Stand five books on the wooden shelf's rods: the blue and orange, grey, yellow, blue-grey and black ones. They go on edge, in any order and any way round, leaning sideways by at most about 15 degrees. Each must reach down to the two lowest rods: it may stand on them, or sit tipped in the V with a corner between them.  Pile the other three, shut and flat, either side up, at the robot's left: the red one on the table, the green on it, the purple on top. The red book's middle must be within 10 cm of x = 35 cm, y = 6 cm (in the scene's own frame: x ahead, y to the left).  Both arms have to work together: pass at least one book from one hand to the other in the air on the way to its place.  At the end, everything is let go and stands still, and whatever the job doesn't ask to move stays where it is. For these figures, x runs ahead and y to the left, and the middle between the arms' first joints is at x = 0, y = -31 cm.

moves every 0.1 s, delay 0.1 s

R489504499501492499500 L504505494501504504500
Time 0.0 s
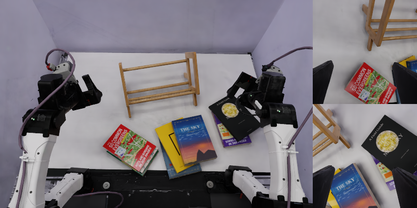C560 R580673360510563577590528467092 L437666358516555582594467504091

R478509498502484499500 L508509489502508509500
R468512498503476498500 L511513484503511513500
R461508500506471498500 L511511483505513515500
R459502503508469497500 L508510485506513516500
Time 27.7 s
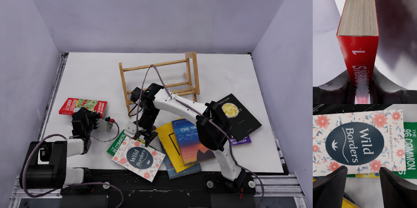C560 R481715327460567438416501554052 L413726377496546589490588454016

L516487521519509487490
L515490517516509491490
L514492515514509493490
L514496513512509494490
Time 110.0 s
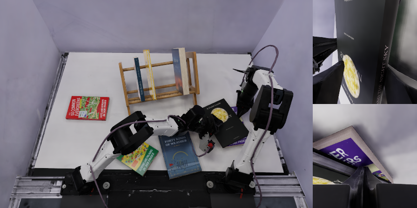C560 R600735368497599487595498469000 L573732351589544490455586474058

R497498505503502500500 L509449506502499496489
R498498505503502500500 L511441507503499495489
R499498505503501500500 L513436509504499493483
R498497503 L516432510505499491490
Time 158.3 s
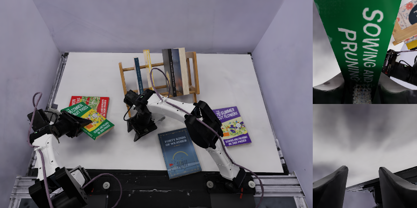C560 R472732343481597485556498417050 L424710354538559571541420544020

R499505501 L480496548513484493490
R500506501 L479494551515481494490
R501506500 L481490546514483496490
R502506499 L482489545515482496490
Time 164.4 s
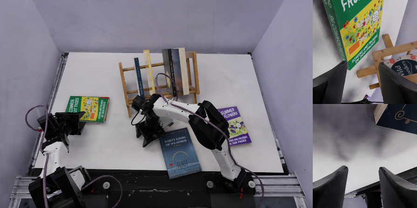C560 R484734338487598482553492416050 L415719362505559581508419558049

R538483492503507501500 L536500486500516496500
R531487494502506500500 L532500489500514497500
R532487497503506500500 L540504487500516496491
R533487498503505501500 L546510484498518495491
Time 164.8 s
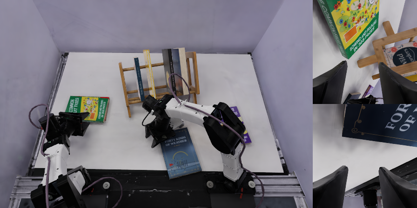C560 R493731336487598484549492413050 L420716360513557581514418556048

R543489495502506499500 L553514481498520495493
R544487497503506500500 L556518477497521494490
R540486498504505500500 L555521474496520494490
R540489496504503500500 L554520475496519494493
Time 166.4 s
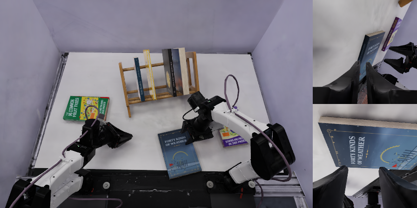C560 R534724336485599495529500404050 L473724338567555551542416535009

R532506487500501498500 L539511478501515497500
R529508487500501498500 L537511478501514497500
R526511487500501497500 L538512478502515498491
R522514488501500497500 L537512479502515498491
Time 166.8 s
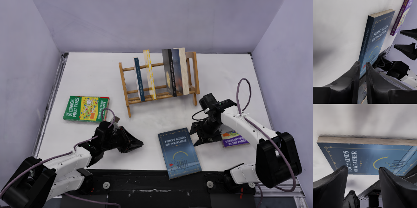C560 R543726334486599496525500403050 L485728331575555537548417528004

R519517489501501498500 L536511481503515498500
R513513493 L527503490503510496500
R507513497502500499500 L525498496505508495500
R502513499503500499500 L523498497505507495500
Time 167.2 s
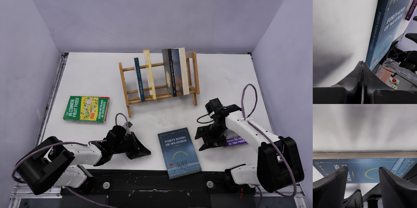C560 R548730331488599494523497403050 L493733325578557526553418522000

R502516498 L522503494504508497500
R502516497 L520505492503508498500
R502514499502501499500 L516503495504507497500
R501512500 L514502496504506497500
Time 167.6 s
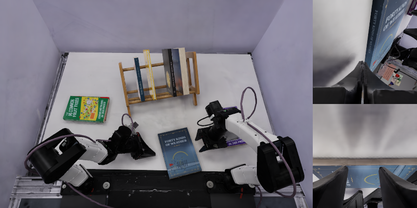C560 R548733330489599495523498403050 L498736324579557522554418518000

R501511499 L512502495503505498500
R501511499 L512501494503506498500
R501512498500502499500 L512501494503506498500
R501512497 L510503494502505498500
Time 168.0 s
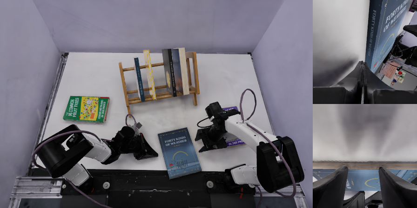C560 R548735331489599497522499403050 L500737323580556520554417515000

R501510497 L507503494502504498500
R501508497 L505501494501504498500
R501506497 L504499496502503498500
R501506497 L504498495501503498500
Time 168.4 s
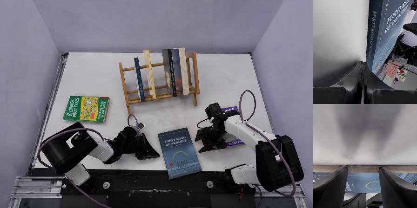C560 R548736331489599497521500402050 L501738323581556519554417514000

R501506496 L504499495501503498500
R501506496 L503499495501503498500
R501505497 L503499495
R500503498 L502499496
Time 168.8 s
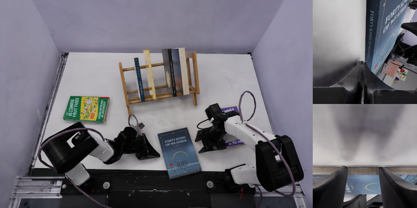C560 R549737330490599497521499402050 L502738323581555519554416512000

L501500497
L499501497
L498502498
L498501499
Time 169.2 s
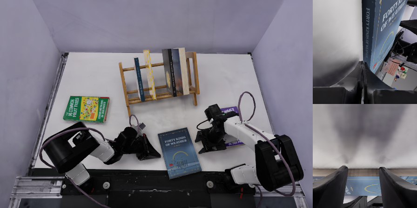C560 R548737330490599497521499402050 L503737322582554518553416511000

L498501499
L498501499
L498501499
L498502499
L498502499
L498501499
L498501499
R496503499 L498506497499499502500
R492507499500499499500 L497510495498499503500
R486508498 L497511495498498503500
R484507499 L497510498499498503500
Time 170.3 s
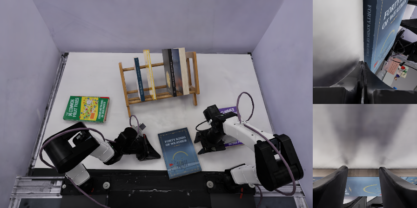C560 R546739329491599496523498403050 L502738321582555516554416511000

R488504501 L498507501499497502500
R489503502 L499503503500497501500
R489504501 L499503503500497501500
R491504501 L499503503500497501500
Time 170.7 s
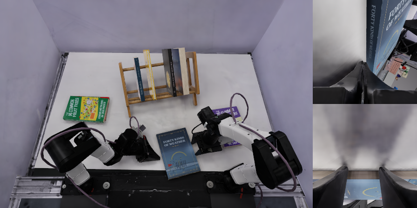C560 R544740329492600497523499403050 L502739320581556516554417511000

R493505500 L502503503
R494506500 L504502502
R494505500 L506501502
R494504500 L508501503
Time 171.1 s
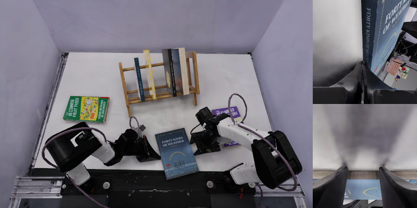C560 R543740328492600497522499403050 L503739320582555517554417512000

R494503500 L509501504
R494503500 L509501504
R495504500 L509500504
R495504500 L509500504
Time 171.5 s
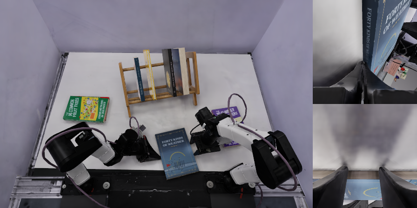C560 R543740328493600498522499403050 L503739320582555517554417513000

R495504500 L509501504
R495504500 L509501504
R495504500 L509501504
R495504500 L509500504
R495504500 L509501504
R495504500 L509500504
R495504500 L509501504
R495504500 L509500504
R495504500 L509501504
R495504500 L509500504
R495504500 L509500504501500500514
R495504500 L509499504501500499506
R495504500 L509498504501500498508
R493504500499501504500 L507500504
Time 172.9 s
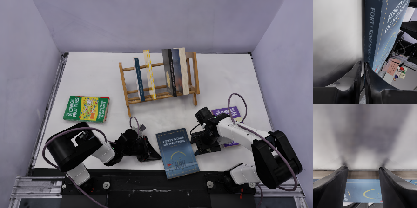C560 R543740329494600498522499402050 L503739320582554517553416513002

R493504500499501504500 L507498504502500498507
R492504499499501504500 L506497504502500497507
R492504499499501504500 L506496504502500496511
R492504499499500504500 L506496504502500496510
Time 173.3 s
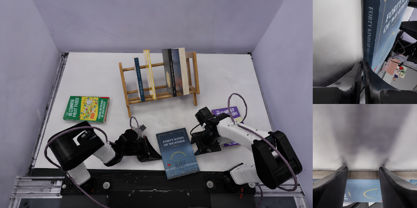C560 R544740329495600498522499402050 L503738321583552518551415512005

R491504499499500504500 L505494504502499497517
R489504499499500505500 L504494503501499497513
R489504499499500506500 L503493503501499497520
R487504499498500507500 L502494503501499498514
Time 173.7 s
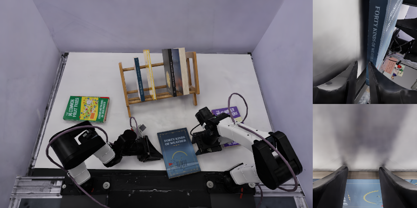C560 R545740329498600499521499402050 L504737321585549518548413511019

R487504499498500507500 L503492504501499498521
R486504499498500507500 L503493504501499499515
R485504498498500508500 L503492504501499500523
R484504498498500508500 L503493504500499501516
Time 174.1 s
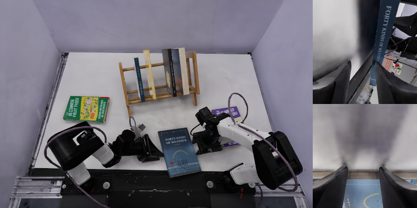C560 R546740329499600499521499402050 L504734320587546518545411510040

R484504498498500508500 L503492505500499501523
R484504498498500508500 L503494505500499502515
R484504498498500508500 L503493505500499502522
R484504498498500508500 L503494505499499503514
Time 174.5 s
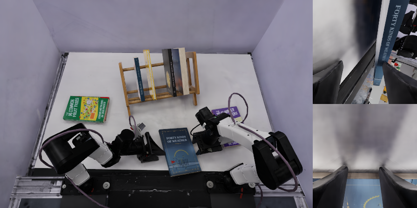C560 R545740329498600499521499402050 L504732320588544518544410509065

R485504498498500508500 L506492506500499501508
R489504499498500506500 L507493506500498500500
R494504499499500504500 L510489507501498497494
R494504499499500503500 L512485508501498495495
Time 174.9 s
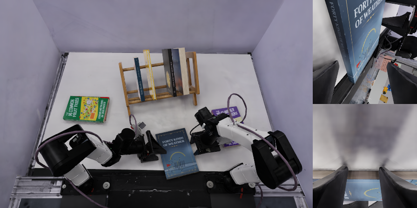C560 R542740329493600498521499402050 L505731321587545519544411510073

R497504499 L515482510502498492490
R499504500 L517478511503498490494
R499504500 L519476511504499489489
R499504500 L521472510505500487493
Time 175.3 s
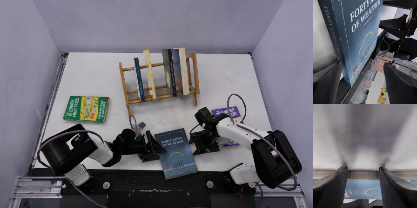C560 R542740329492600497521499402050 L506731321587544520543410512062

R499504500 L524468510505500485489
R498504500 L528462511507500482493
R497504499 L530457512508500480489
R496504499 L532452512509500478492
